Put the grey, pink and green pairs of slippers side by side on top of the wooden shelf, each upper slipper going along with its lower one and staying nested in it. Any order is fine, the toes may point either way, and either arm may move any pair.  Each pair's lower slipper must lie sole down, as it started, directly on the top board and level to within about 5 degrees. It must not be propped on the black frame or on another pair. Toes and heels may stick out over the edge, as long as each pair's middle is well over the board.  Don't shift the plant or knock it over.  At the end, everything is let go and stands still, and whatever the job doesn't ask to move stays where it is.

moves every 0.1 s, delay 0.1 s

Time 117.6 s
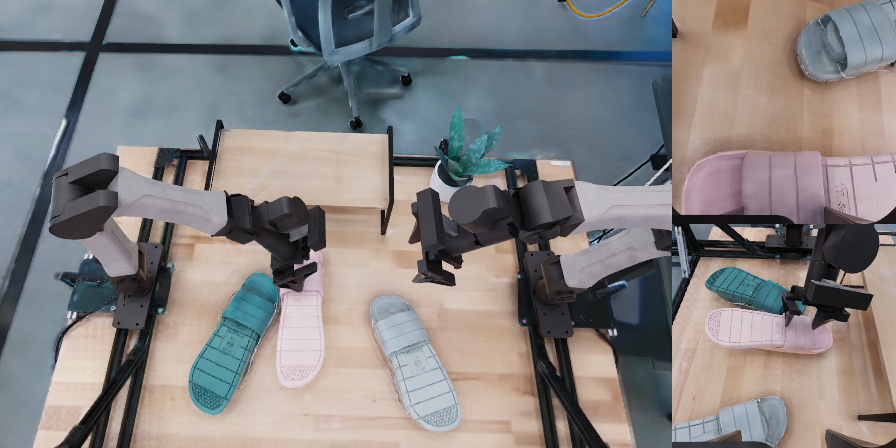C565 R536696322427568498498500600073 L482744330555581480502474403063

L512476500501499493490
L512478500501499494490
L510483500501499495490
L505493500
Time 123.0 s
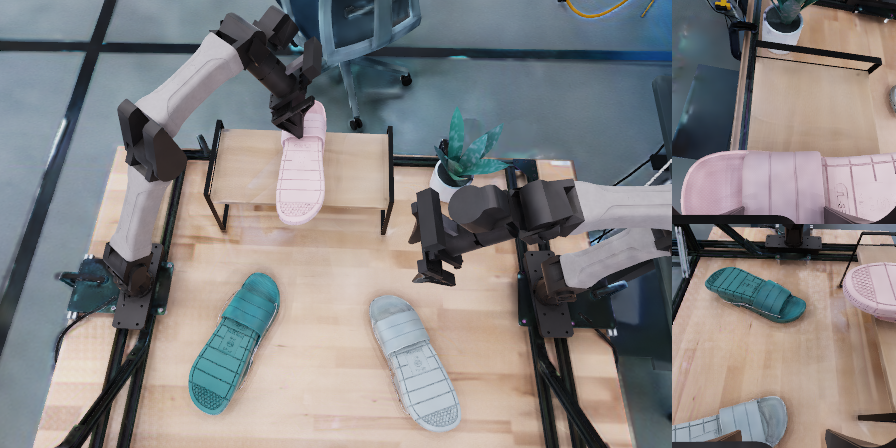C565 R536696322427568498498500600073 L483706405561578485499482402063

L500507495495503501490
L500504495496502500490
L500504495496502500490
L499504495496502500490
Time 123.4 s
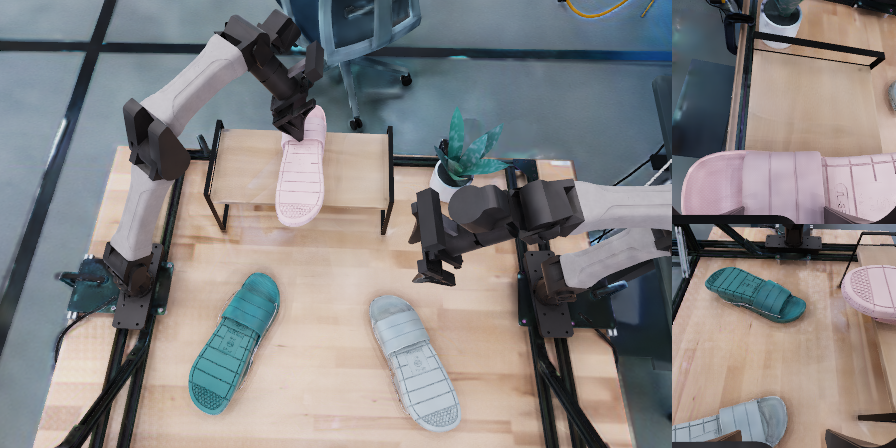C565 R536696322427568498498500600073 L483709405559579483498480402063

L499506495496502500490
L499506495496502500490
L499506495496502500490
L500504495496502499490
L500504495497502499490
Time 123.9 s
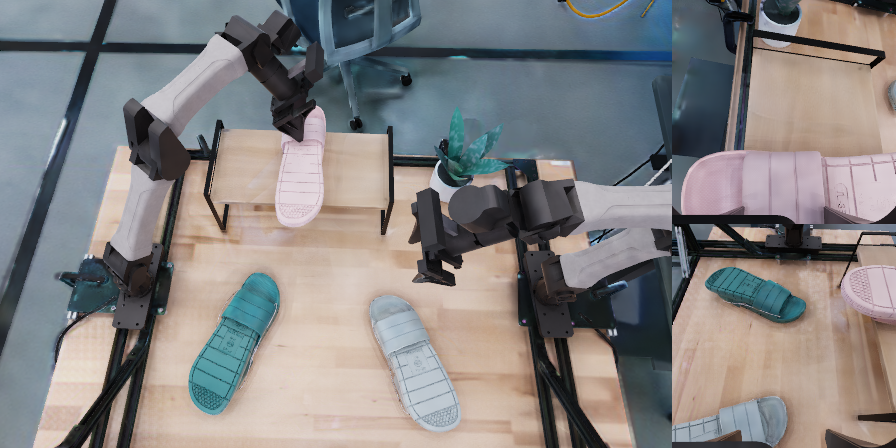C565 R536696322427568498498500600073 L483709405559579482498480402063

L499504496497501500490
L499503498
hold
hold
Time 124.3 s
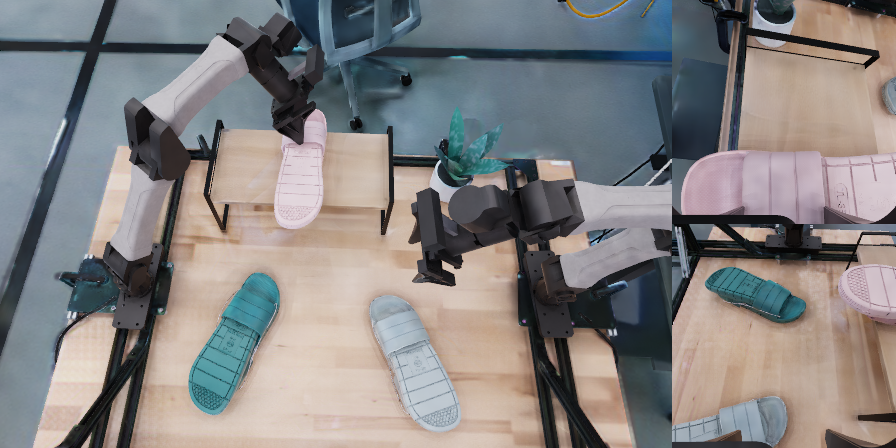C565 R536696322427568498498500600073 L483710404560578480497477403063

L499502500
L499504500
L499504500500500500514
L499503501500500500512
L499502501501500501511
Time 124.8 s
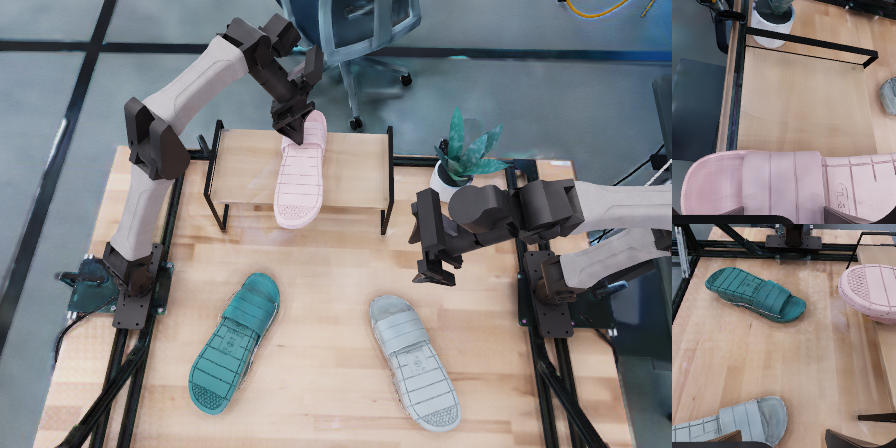C565 R536696322427568498498500600073 L483711403560577478496475403076

hold
L500500502503500501500
L500500502503500501500
L499500503503500501500
L499500503503499501500
L499500503503499501500
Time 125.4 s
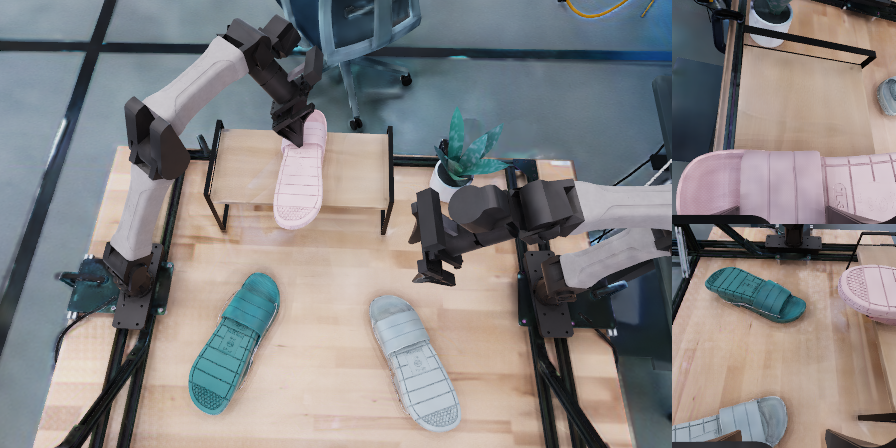C565 R536696322427568498498500600073 L483711403560576477496474403074

L499499503503499501500
L499497504503499501500
L499497504503500501500
L499496503
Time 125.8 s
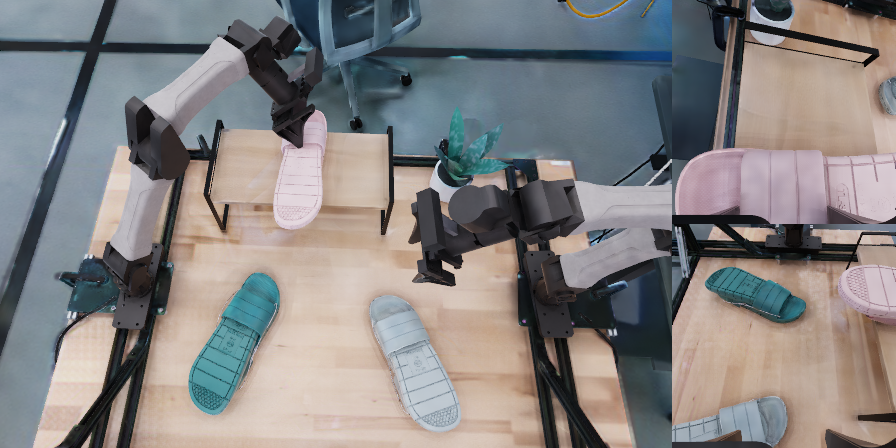C565 R536696322427568498498500600073 L483712403560577477497474403074

L500496503
L500497502
L500497500
hold
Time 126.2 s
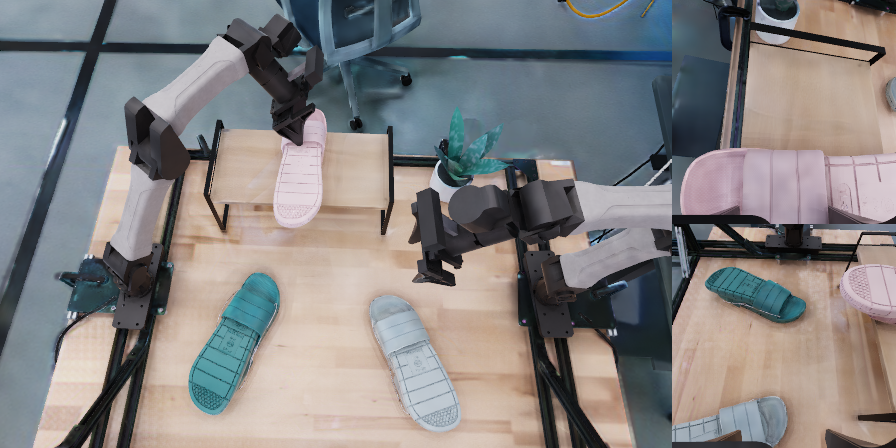C565 R536696322427568498498500600073 L482711405559578481498478403074

L500499497
L500500497
L500501496
L500501496
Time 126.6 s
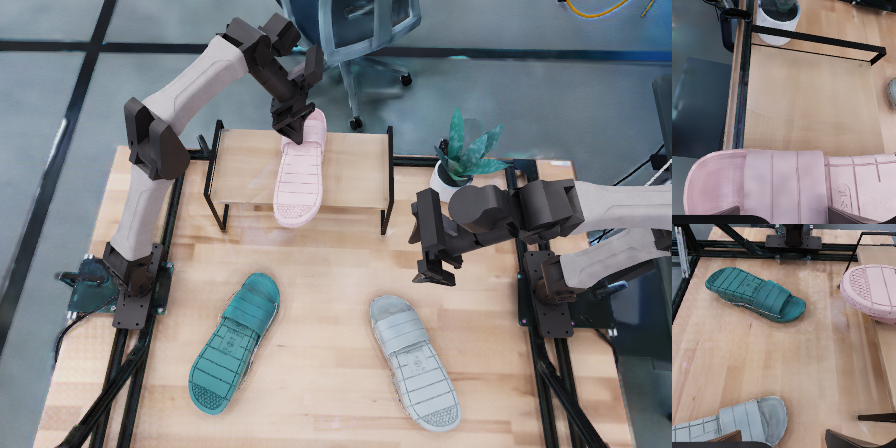C565 R536696322427568498498500600073 L482711405559578481497479402074

L500501496
L501502497
L502502498
L501502499
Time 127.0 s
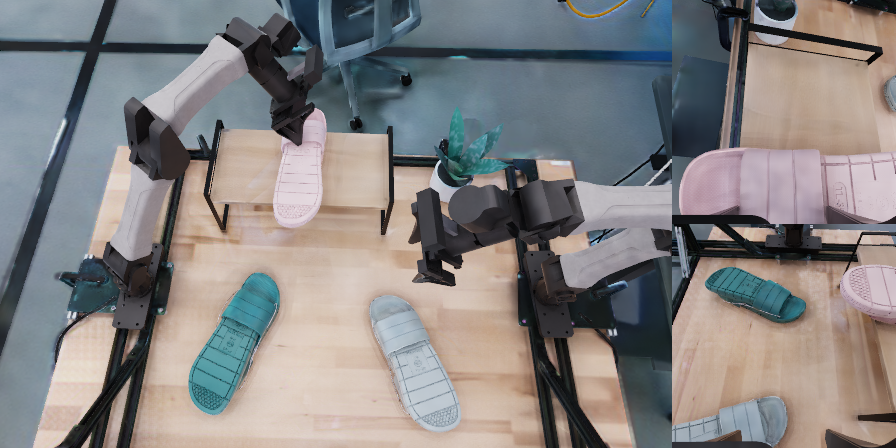C565 R536696322427568498498500600073 L482711404559578480497477403074

L501502500
L500502500
L500502500
L500502500
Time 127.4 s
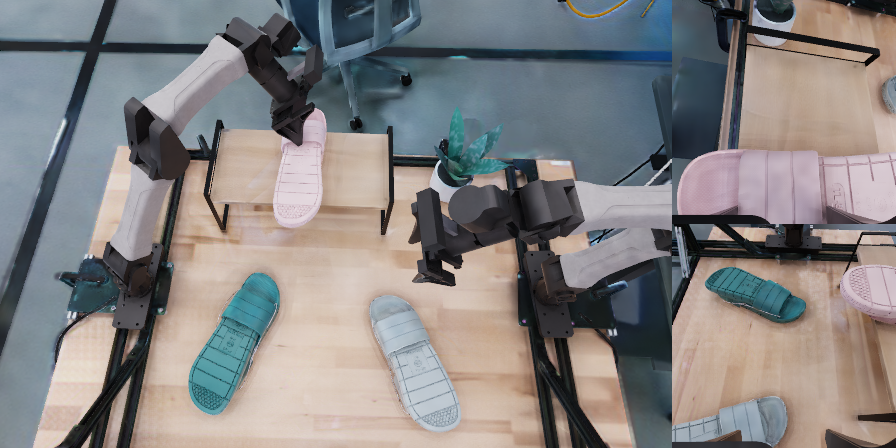C565 R536696322427568498498500600073 L483710404559578479497477403074

L500503500
L500503500
L500502501
R502507496500498500500 L500499501
R504515493501497500500 L500496502
R508527487501494499500 L500491503502500499500
R511537482502491498500 L500486504503500497500
R508530485502492499500 L499488502503500497500
R506529484502492501500 L497478504506500495500
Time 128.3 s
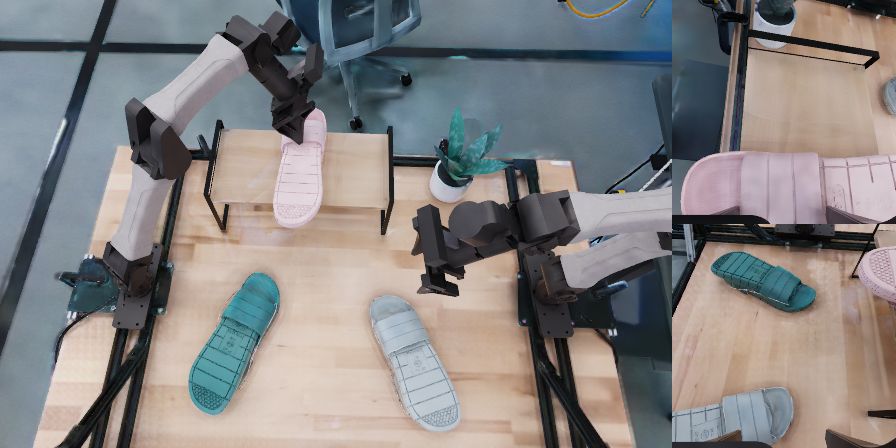C565 R540706317430571494491499600073 L483709404560577480496477403074

R505528483502492503500 L494468507509500493500
R507531481502491503500 L492460509511500492500
R507534481502490502500 L493462495510500492500
R506534481502490502500 L496468480509500492500
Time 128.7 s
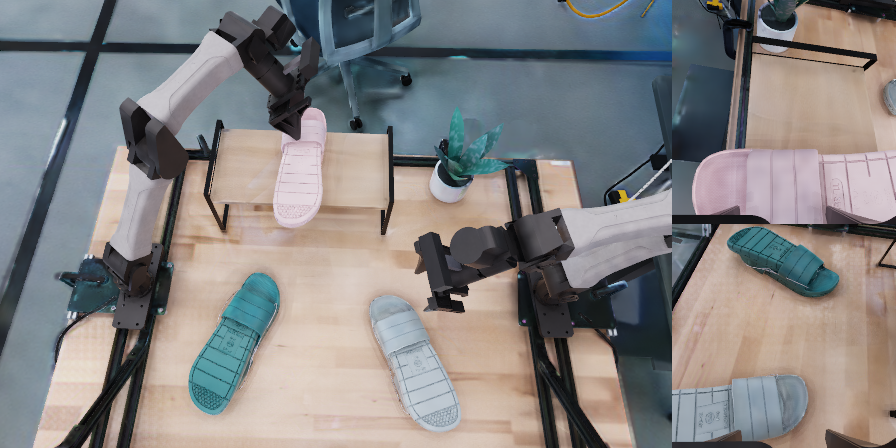C565 R543717312431572489482498598073 L481705406563576484496482402074

R505532482502491502500 L498475471507500494500
R506532481502491503500 L503478466507500493500
R506532481502491503500 L507480466508499493500
R506533481502491503500 L505484465507498494500
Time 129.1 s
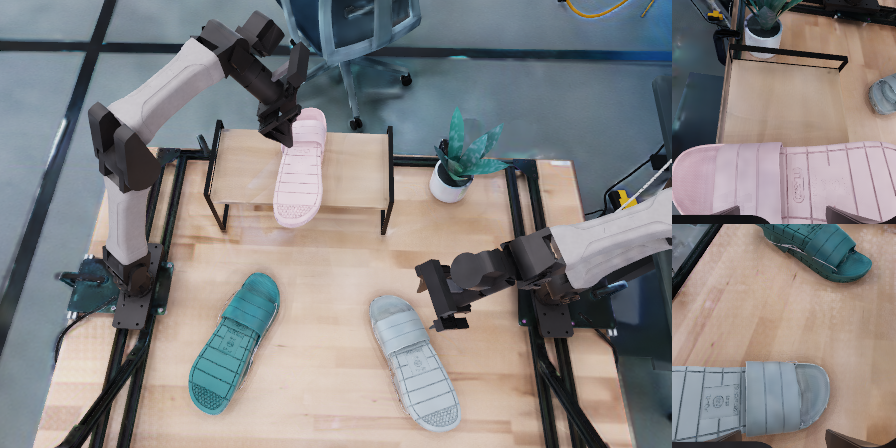C565 R546727306433573484474497596073 L479701395564575484494483402074

R502521488501494503500 L505483466507497494500
R497510495501497503500 L504482467508497493500
R495503499500499503500 L503483468507496494500
R496503500 L502484466507496494500
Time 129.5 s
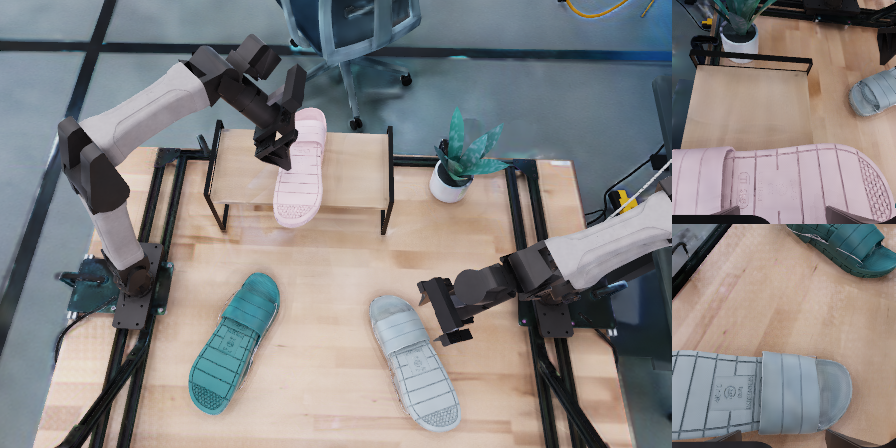C565 R547732302433571480467496594073 L478699378567573484493486401074

R499505501 L503485466507496494500
R501507500 L502487466506496495500
R503507501 L502487466505495495500
R503506501 L502488466505495495500
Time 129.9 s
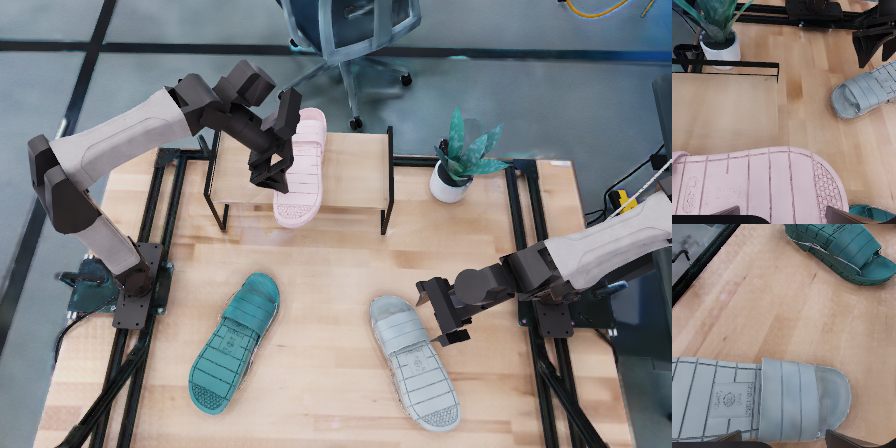C565 R547733302432570480467495594073 L478697366569571486491489401074

R502503501 L501489467505494495500
L501488466505494495500
L501488466505494494500
L501489467504494494500
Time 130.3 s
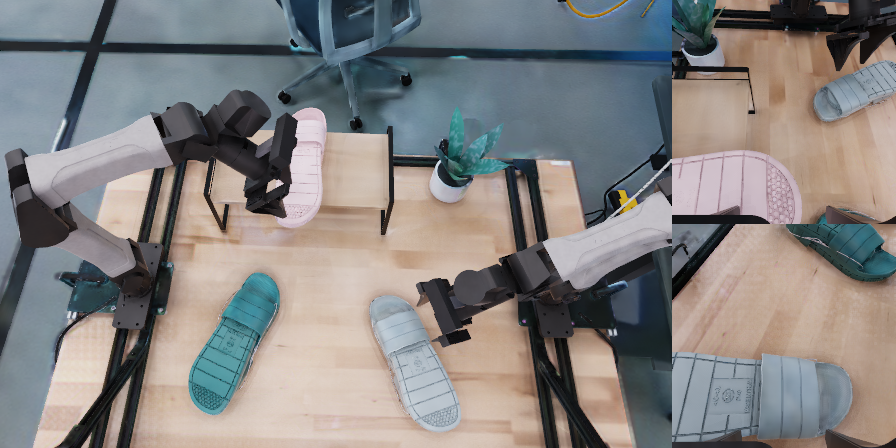C565 R547734302433571480467495594073 L478696352570570488491492401074

L500490467504494494500
L500490468503493495500
L501490470503493495500
L501491481503493495500
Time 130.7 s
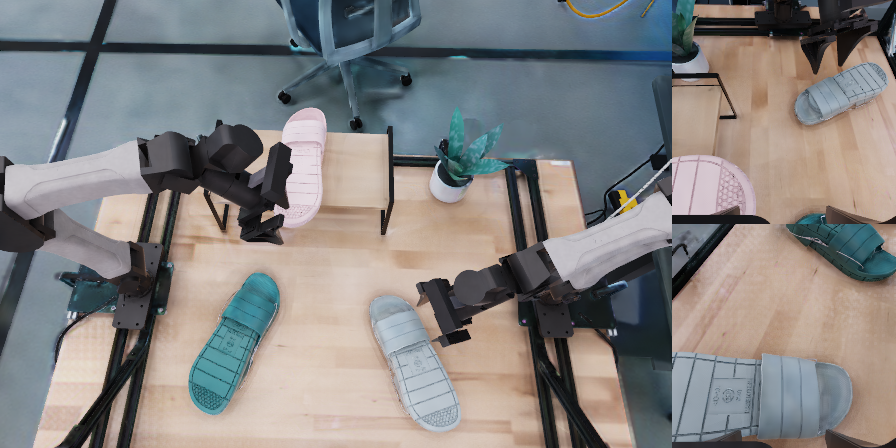C565 R547734302433571480467495594073 L477695338572569489490495401074

L501492487503492495500
L501493489502493496500
L501492488502494496500
L501492489502495496500
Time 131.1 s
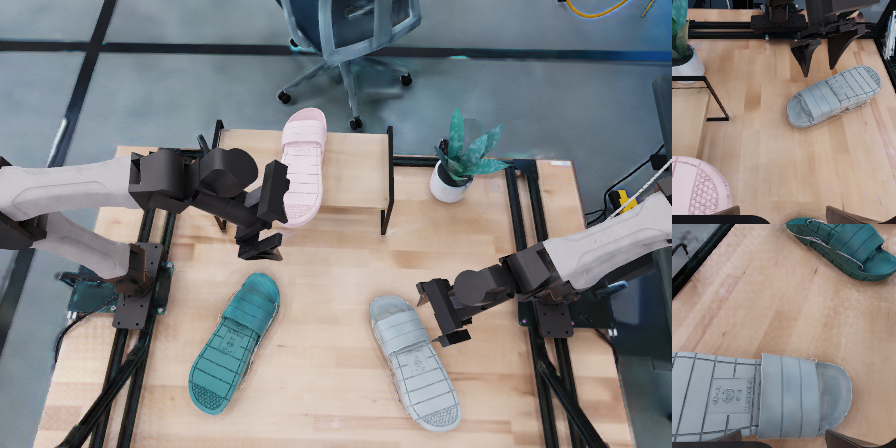C565 R547734302433571480467495594073 L477694330573568491492496400074

L500492492502495496500
L500493494501495496500
L500493495501496496500
L500493495501496496500
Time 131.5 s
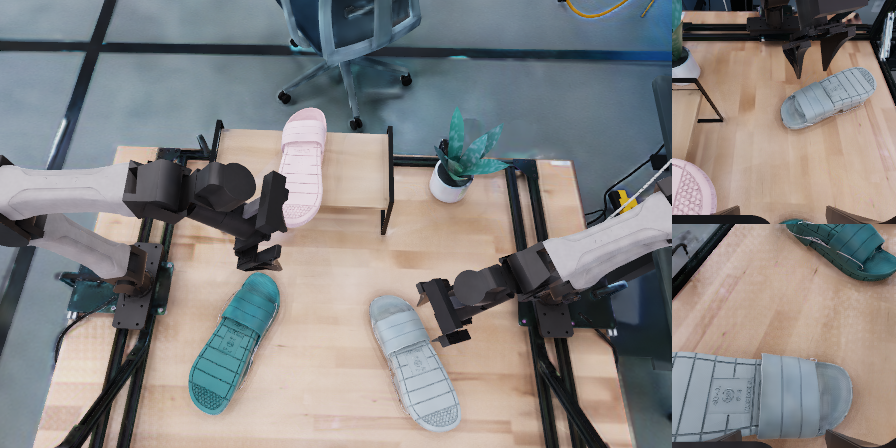C565 R547734302433571480467495594073 L477694326574567493493497400074

L500493495501496496500
L500493495501497496500
L500493498501497496500
L501493501501497496500
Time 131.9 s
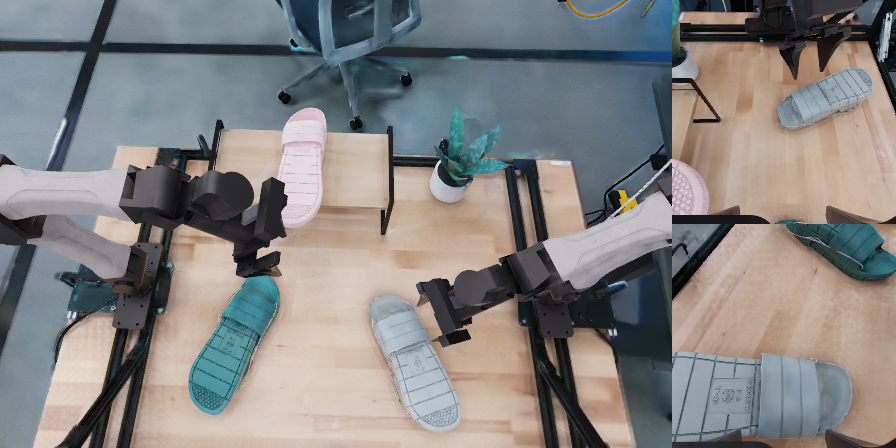C565 R547734302433571480467495594073 L477694323574567493493498400074

L501493503501497496500
L500493503501497496500
L500493502501497496500
L500494502501498496500
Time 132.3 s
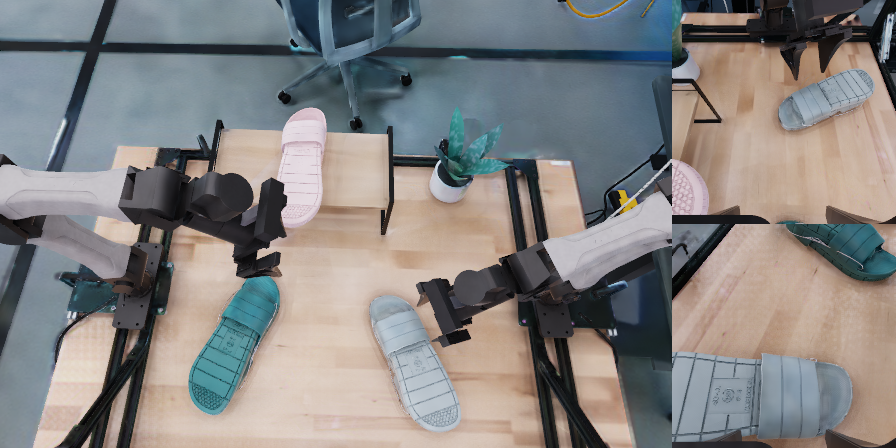C565 R547734302433571480467495594073 L477693324574567495494498400074

L501494501500498497500
L501496501
hold
hold
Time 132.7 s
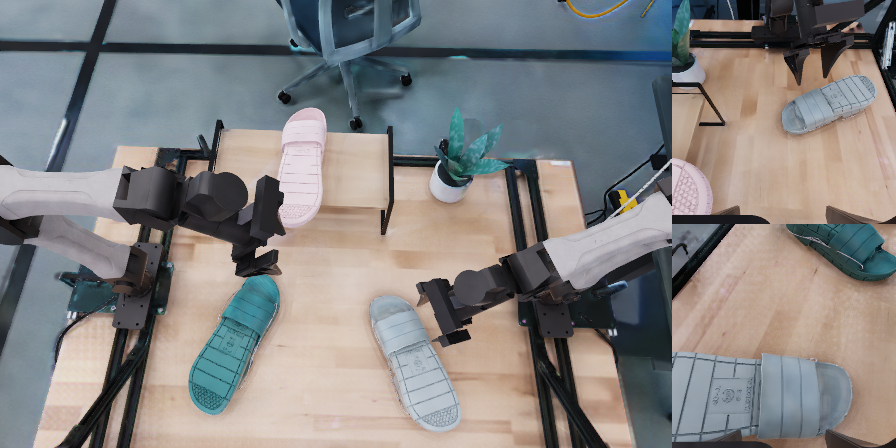C565 R547734302433571480467495594073 L477692324576565496496498400074

hold
hold
R491506498
R485511496500499500500
R480513495
